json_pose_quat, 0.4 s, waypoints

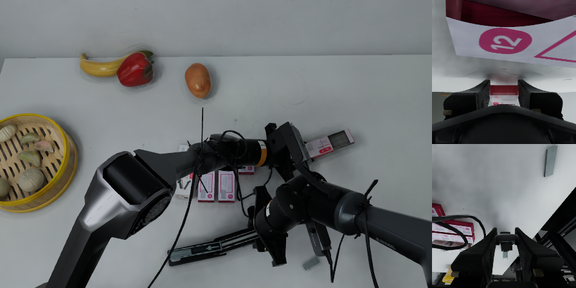R 169 -49 61, -6 25 -97, -97 -23 0, 34. L 365 -161 17, 24 -81 -54, 96 29 -1, 36. Camera 3 2 830, 43 4 -90, 3 -100 -3
{"right": {"position": [0.169, -0.049, 0.061], "rotation": [0.081, -0.777, 0.616, 0.103], "gripper": 0.034}, "left": {"position": [0.365, -0.161, 0.017], "rotation": [0.384, 0.518, 0.707, -0.291], "gripper": 0.036}}

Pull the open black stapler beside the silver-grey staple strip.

{"right": {"position": [0.171, -0.059, 0.061], "rotation": [0.080, -0.780, 0.612, 0.104], "gripper": 0.030}, "left": {"gripper": 0.035}}
